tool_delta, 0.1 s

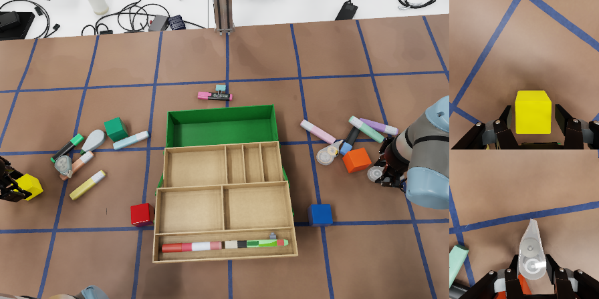R 384 771 266, 1 100 0, -15 0 -99, 42. L -609 754 241, 0 100 0, -59 1 80, 66. Camera 793, -5 91 41, 100 5 0

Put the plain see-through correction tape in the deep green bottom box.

R487496433500500494460 L484505462501494521501
